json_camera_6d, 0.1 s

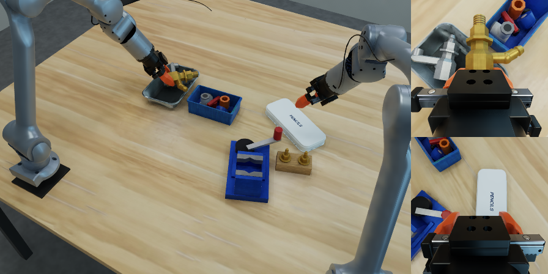R 273 -98 1033, -27 25 93, 86 -38 35, 59. L -112 -182 1213, 50 48 72, 27 70 -66, 40. Camera 863, 0 -68 -74
{"right": {"position": [0.273, -0.098, 1.033], "rotation": [-0.437, -0.893, 0.110, 0.857, -0.376, 0.353], "gripper": 0.059}, "left": {"position": [-0.112, -0.182, 1.213], "rotation": [0.824, -0.524, -0.217, 0.273, 0.702, -0.658], "gripper": 0.040}}

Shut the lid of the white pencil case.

{"right": {"position": [0.273, -0.097, 1.033], "rotation": [-0.437, -0.893, 0.109, 0.856, -0.376, 0.354], "gripper": 0.060}, "left": {"position": [-0.146, -0.184, 1.236], "rotation": [0.882, -0.467, -0.063, 0.322, 0.695, -0.644], "gripper": 0.000}}
